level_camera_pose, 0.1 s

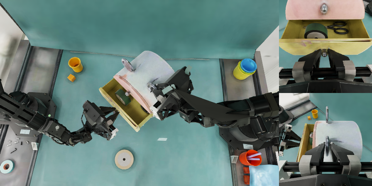R 53 600 249, -59 54 60, 71 0 70, 9. L -101 740 212, 62 50 60, 70 -1 -71, 15. Camera 873, 0 93 37, 100 0 0
R513650312441554560571500570009 L475685303562550560570499429015

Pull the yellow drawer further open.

R514652312442556560572499570000 L471686300562551560570500428000
